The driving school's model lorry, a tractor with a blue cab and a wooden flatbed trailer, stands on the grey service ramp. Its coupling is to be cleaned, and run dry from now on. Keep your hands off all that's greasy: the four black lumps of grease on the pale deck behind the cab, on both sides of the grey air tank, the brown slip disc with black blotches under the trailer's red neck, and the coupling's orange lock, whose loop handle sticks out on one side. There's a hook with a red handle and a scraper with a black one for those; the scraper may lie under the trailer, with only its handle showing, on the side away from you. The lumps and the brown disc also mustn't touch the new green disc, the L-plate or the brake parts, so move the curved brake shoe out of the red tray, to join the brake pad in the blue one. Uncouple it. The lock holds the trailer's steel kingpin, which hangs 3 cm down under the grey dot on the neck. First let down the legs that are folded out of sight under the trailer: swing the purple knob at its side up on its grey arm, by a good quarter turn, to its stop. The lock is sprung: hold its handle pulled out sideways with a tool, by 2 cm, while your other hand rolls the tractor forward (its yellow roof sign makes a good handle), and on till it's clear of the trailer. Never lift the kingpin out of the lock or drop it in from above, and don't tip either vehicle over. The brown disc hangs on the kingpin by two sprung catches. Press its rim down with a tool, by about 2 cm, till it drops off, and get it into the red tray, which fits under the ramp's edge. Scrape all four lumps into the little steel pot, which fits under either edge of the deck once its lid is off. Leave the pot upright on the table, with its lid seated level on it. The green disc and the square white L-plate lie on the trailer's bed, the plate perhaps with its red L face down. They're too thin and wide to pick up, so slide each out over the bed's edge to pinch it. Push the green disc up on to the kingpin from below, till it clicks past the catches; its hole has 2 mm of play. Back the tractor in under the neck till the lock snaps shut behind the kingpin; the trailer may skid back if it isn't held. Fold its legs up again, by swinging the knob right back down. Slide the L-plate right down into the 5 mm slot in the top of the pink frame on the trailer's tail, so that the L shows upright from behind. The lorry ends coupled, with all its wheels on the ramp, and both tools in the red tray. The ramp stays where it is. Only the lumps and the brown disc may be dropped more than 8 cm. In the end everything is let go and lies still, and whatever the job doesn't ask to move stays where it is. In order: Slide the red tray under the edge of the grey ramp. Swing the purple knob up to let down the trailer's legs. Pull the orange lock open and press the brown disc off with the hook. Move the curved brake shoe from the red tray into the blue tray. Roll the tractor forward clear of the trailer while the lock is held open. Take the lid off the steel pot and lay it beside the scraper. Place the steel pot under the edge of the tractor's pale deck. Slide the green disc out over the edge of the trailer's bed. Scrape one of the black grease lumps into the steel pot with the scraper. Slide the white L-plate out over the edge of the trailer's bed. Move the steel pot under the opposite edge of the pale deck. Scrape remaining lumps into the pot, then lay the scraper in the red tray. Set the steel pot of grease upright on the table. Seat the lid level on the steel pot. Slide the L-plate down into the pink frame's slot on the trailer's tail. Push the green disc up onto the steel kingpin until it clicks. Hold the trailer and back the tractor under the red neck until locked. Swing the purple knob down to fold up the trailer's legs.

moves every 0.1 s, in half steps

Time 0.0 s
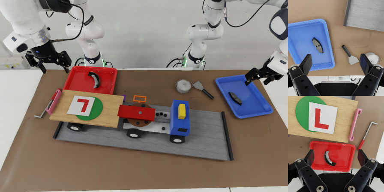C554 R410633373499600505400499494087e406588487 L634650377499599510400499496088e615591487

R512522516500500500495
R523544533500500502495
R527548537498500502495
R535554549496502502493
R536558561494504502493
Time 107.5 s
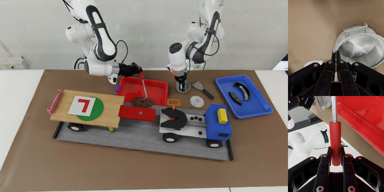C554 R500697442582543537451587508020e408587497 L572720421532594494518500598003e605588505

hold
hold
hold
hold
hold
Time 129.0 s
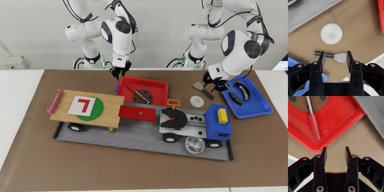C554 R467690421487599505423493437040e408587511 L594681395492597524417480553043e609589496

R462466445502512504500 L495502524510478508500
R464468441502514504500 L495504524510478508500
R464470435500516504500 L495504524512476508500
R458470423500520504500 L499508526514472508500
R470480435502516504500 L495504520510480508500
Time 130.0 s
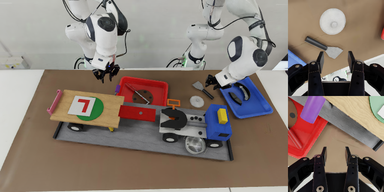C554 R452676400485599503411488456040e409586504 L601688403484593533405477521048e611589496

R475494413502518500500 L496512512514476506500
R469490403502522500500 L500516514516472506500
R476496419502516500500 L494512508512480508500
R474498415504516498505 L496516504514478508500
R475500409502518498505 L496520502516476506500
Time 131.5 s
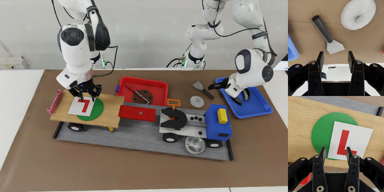C554 R436666361491600499401491491045e411591477 L612702413473585546405485472048e614591489

R487526408504518490500 L496524490516478506500
R491532404504522486500 L498524490518476505500
R491534400502524484500 L500526492518476505500
R493534412504520486500 L496522488516480506500
R496546430504516486500 L498522488516480504500
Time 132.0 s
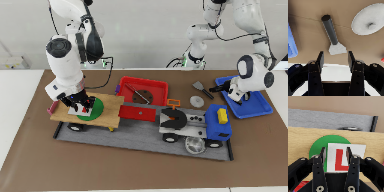C554 R433668347494600498400494504045e411596467 L615707415470582549410492458048e615592484

R502554446504512488500 L498520490518478505500
R503558456504510488500 L498518488518478505500
R505554462504510490500 L498516486516480504500
R505544466502508490500 L495510480512486506500
R505542470502504490500 L491504478510490508500
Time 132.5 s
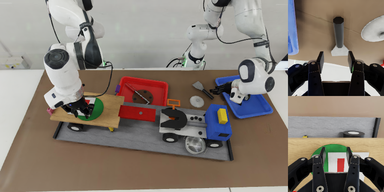C554 R432673343495600499401495510045e412599462 L618711418467578553415499447048e616594481

R505542474502502490500 L489500478508490508500
R505544476502502490500 L489498476508490508500
R503548478502502490500 L491500478508490508500
R503550478502502490500 L491500478508490508500
R503550480502502490500 L491500476508492508500
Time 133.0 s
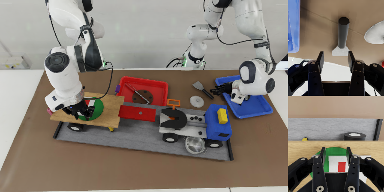C554 R433675342496600499401496510045e412600460 L618712419465577554418503443048e617594480

R502544484502502492500 L489500474506494508500
R502538486502502492500 L487498472504496508500
R502534486502502492500 L485496470502496510500
R502532486502502492500 L485494470502498510500
R502532486502502492500 L485494470502498510500
R502532486502500492500 L485494470502498510500
R502532486502500492500 L485494472502498510500
R502532486502500492500 L485494472502498510500
R502532486502500492500 L485494472502498510500
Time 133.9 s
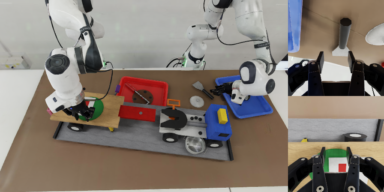C554 R433676342496600499401496510045e412600460 L619713420465576554419504442048e617594479

R502532486502500492500 L485494472502498510500
R500530488502500492500 L485494472502498510500
R500522490 L491496472502498508500
R500510494 L495500476
L498500484
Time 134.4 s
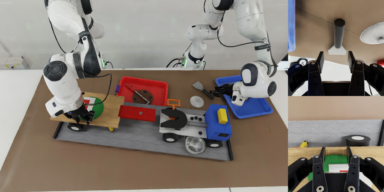C554 R433681340499600500401499512045e411601458 L617712417462574555419502441048e617596477

R504496498 L498500490
R504494498 L498496494
R502496498 L498494496
R502496498 L498494496
R500496498 L496494496
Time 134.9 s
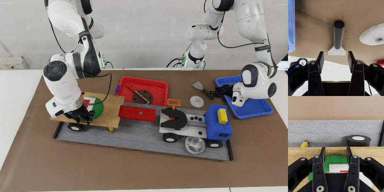C554 R433681340499600500401499511045e411601458 L617713416461574555420502441048e618596475

R500496498 L496494496
R500496498 L496494496
R500496498 L496494496
R500496498 L496494496
L498496496
L498496498
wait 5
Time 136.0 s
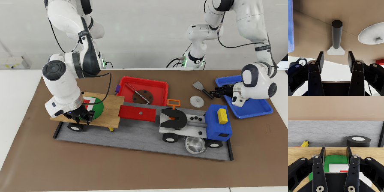C554 R433680340500600500401500510045e411601458 L617712416461574555420502441048e618596475

hold
R500506502
R500512502
R500518502
R500524502
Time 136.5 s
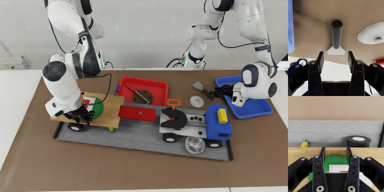C554 R433681340500600500401500510045e411602457 L617712416461574555419501441048e618596475

R500522502
R500518502
R500514502
R500512502
R500512502
R500512502
R502512514
R503512526
R505510540
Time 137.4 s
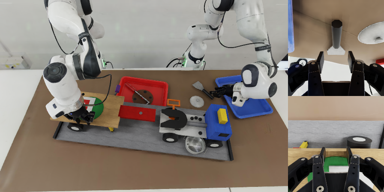C554 R433682340500600500401500510045e411601458 L617712416461574555419501441048e618596475

R506510552
R506508562
R504508568
R504508570
R502512570
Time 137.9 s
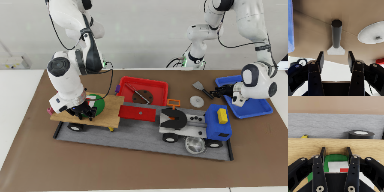C554 R434682346500600500400500509045e411598463 L617712416461574555419501441048e618596476

R502516570
R502514568
R500508558
R500510556
R500508552
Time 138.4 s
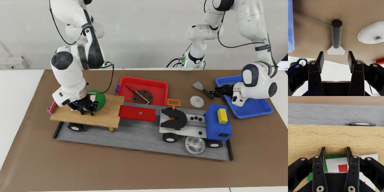C554 R435682353500600500400500508045e410595469 L617712416461574555419501441048e618596476

R501510550
R501508544
R501510542
R501512542
R503512542500506502500
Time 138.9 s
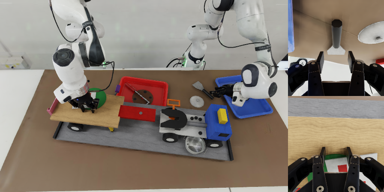C554 R435682357500600500400500508045e410593472 L617712416461574555419501441048e618596476

R503514544500506502500
R503510540502506502500
R501510536502506502500
R501508530502506502500
R501510526502506502500
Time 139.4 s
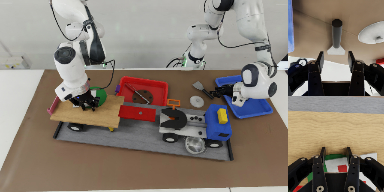C554 R435682359500600499400500508045e410592474 L617712416461574555419501441048e618596476

R501510526502506502500
R501510526502506502500
R501510526502506502500
R501510526502506502500
R500500500500500500500
R500500500
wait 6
R498488488 L496520506
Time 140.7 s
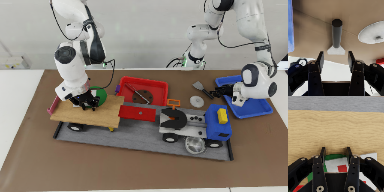C554 R435682359500600500400500508045e410592475 L617712416461574555419501441048e618596476

R497476476 L492538514
R475472475500500500487 L485556520498502500500
R455472475500502500487 L479564521
R457478477502500500487 L482552515
R455484481502500500484 L486540510
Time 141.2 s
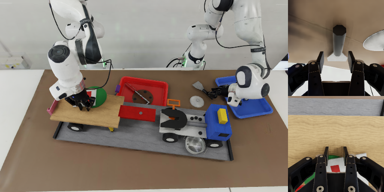C554 R430680358499600500400500510031e409592475 L615720420461574554419501441048e617596476

R458486483502500500484 L490532504
R460486485500500500486 L492528498
R462486485 L492526498
R466486487 L492524496
R470486487500498500492 L492520494
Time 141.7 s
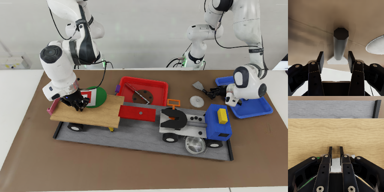C554 R424680357499600500401499511016e408592475 L614723422461575554419501441048e617596476

R472486489500498500492 L494518492
R474486489500498500492 L494516490
R472486491 L494516490
R474484491 L494516490
R480484491 L494516490
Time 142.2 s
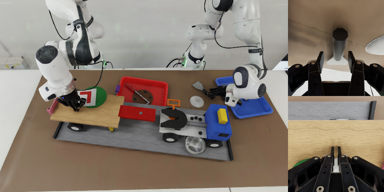C554 R421680357499600500401499511008e408592474 L613723422461575554419501441048e617596475

R486484492 L496514492
R490484492 L498512494
R490484492 L502506494
R490484492 L504502492
R492486494 L504498492
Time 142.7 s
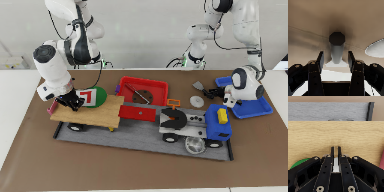C554 R420679356499600500401499511008e408592474 L613725422461575554419500442048e617597474

R496492494 L504498492500500502460
R502498496 L504498492500500502460
R504502498 L504498492500500500460
R506502498 L506498492500500500470
R504502498 L506498492500500500480
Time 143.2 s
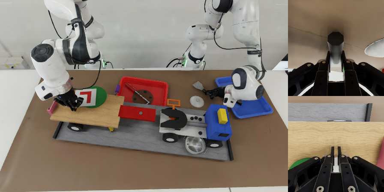C554 R419678356499600500401499510008e407592474 L612725422461574554419500442020e617597474

R504502498 L506498492500500500480
R504502498 L506498492500500500480
R504502498 L506498492
R502502498 L506498492
L506498492
L504498494
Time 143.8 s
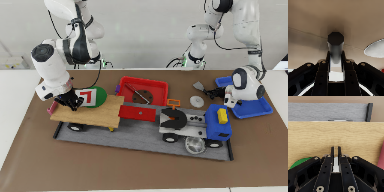C554 R419678356499600500401499510008e407592474 L613725421461575554419500442020e617597474

hold
hold
hold
hold
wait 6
R502506502 L500474500
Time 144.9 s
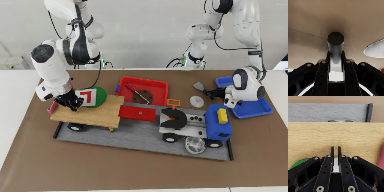C554 R419678356499600500401499510008e407592474 L613725421461574554419500442020e617597474

R502514502502502500500 L500448500
R504520502 L498422498498500498490
R504524502 L498400498494498496490
R504520502 L498414502492498494490
R502514502 L488416494486498492490
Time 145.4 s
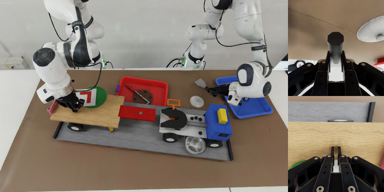C554 R420681356499600502400499510008e408593473 L613714419460574554418498443020e617595477

R502506502 L476420485480500487490
R502504502 L467418477476502485490
L472436485482500485490
L469440477480502485490
L467444467478502485490
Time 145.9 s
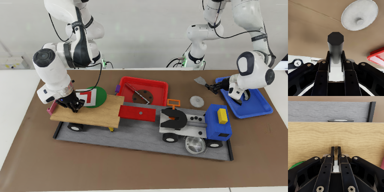C554 R420681356499600502400499510008e408593472 L607701414463580547416493446020e614591487

L461442457474504483490
L471456465478502485490
R502502506 L469452463476504485490
R500500512 L469450457474504485490
R497498518 L465444449470506483490
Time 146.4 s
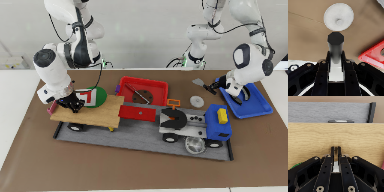C554 R420682356499600501400499510008e408593473 L599692405468588536413489452020e612590492

R497498518 L475456463476504483490
R497498522 L475454461476504483490
R495498526 L473452455474504483490
R495498528 L468446443470506483490
R495498524 L477456457476504485490
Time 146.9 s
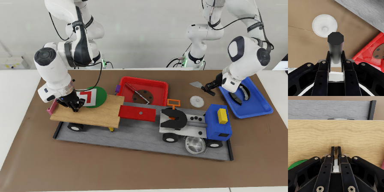C554 R420682357499600501400499510008e407592474 L592684395474593525410486459020e611589494

R495498524 L475454455474504485490
R493498526 L473452449472506485490
R493498526 L468446439468508485490
R493498524 L477454455474504485490
R493498526 L475452451472506485490
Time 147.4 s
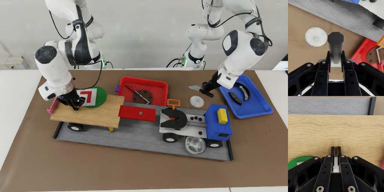C554 R419682359499600501400499510008e407591476 L585677386479597514407485467020e609589494

R491498526 L476452445470506485490
R491498528 L472448437466508487490
R489498530 L468444431464510487490
R489498530 L468442427462512487490
R489498530 L470446429464512487490
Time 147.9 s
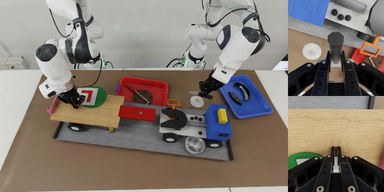C554 R419682362499600501401499510008e407590479 L578668374485599496404484478020e608589495

R489498530 L472448425464514487490
R489498530 L472450419462516487490
R491498530 L476456423466514487490
R491498524 L478458417464516487490
R491498520 L479458409460518487490
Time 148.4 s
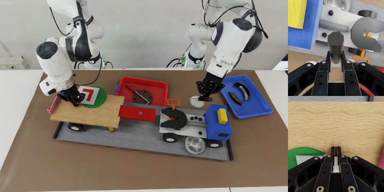C554 R418682365499600501401499510008e407590481 L573660361489597477401487490020e607589494

R494498514 L482464421464514489490
R494498512 L486464418462514489490
R494498512 L488464416460516487490
R494498512 L492468428466514489490
R494498512 L498476432466512489490
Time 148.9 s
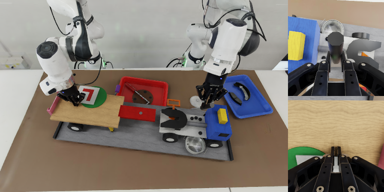C554 R418682365499600501401499510008e407589482 L572656348492591459400491501020e606590490

R494498512 L502480436466510489490
R494498512 L506484440466510489490
R494498510 L505488454472508491490
R496498508 L511498470478508491490
R498498504 L515502480482508493490
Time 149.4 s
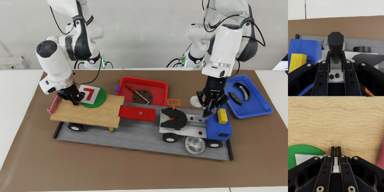C554 R417682367499600501401499511008e407589483 L572655339493585447400496506020e606591487

L514504486484508494490
L514506488486506494490
L514506490486506494490
L512504490486506494490
L512502492488506494490
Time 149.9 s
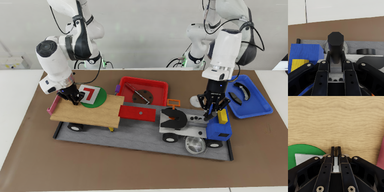C554 R417682367499600501401499511008e407589483 L573658336493583444400498510020e606592486

L510498494490504496490
L508494496490502496490
L506490498490502498490
L504488500490502498490
L504488500490502498490
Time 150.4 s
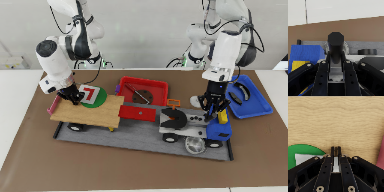C554 R417682367499600501401499511008e407589483 L574659336493583444401499510020e606592485

L506490500492502498490
L506490500492502498490
L506490500492502498490
L504490500492502498490
L504490502492502498490
L504490502492502498490
L504490502492502498490
L504490502492502498490
L504490502492502498490
L504490502492502498490
L504492506
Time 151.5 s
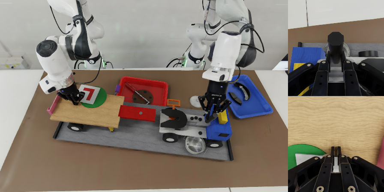C554 R417682367499600501401499511008e407589483 L574659335493581442401499511020e606592485

L502492508
L500492510
L500492510
L500492510
L500492510
L500492510
L502492510
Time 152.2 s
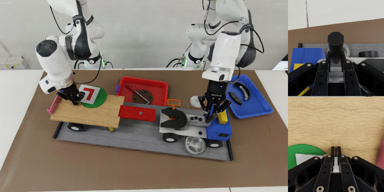C554 R417681367499600501401499511008e407589483 L574659335493580441401500512020e606592486

L502492510
L502494506
L502498504
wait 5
R498488492 L498512502
R498476486 L498526502500498498490
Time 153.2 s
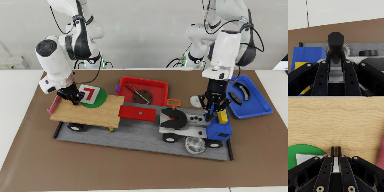C554 R417681366499600500401499511008e407589483 L575659336493580441401501512020e606591487

R496450486 L498536502
R498432486 L496542500
R490418492 L494540496
R484410496 L494536492500494504490
R478412499 L494530490500494504490
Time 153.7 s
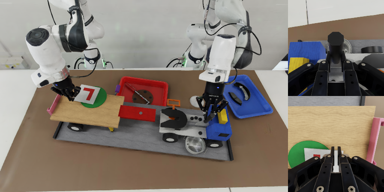C554 R416667364499600500401499511008e406589484 L575664338495580441401502512020e606591487

R466416507500500498508 L494530486500494504490
R456418511500500498508 L494530484
R448424514500500500508 L494532484
R441424516502500500506 L497534482
R439424516502500500506 L497534482
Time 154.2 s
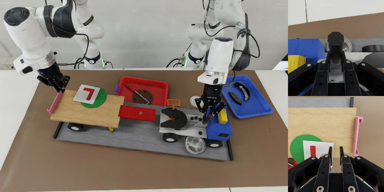C554 R408652366500600500401500511019e405589485 L574668338495580441401502512020e606592486

R439428516502500500506 L497532482
R438428514500500500506 L497526482
R438426514500500500506 L496518484
R444434514500500500505 L498512484
R452444513 L498510484
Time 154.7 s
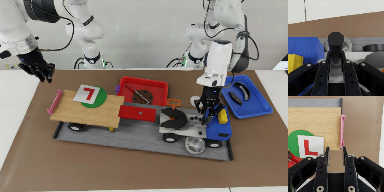C554 R398639368500600500401500511028e404588486 L574671338495580441401502512020e606592485

R460452511 L498510484
R474470507 L498510484
R484486504 L498510484
R490496502 L497508474
R492502502 L497506464
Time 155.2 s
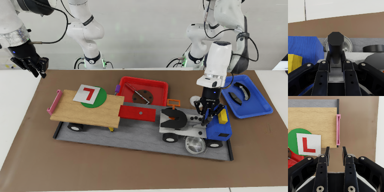C554 R395633369500600499401500511028e403588486 L574672337495580441401501510020e606593484

R492502502 L495500456
R492502502 L493496452
R492502500 L491496450
R492502500 L491496450
R492502500 L493496450
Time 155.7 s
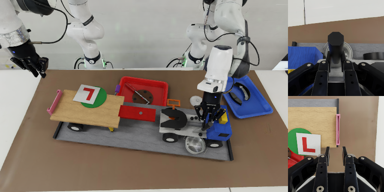C554 R394633369500600500401500511028e403588486 L574673331494580440401500510020e606595479

R494502500 L493496452
R494502500 L493496454
R494502500 L493496454
R494502500 L495496464
R494502500 L495496474
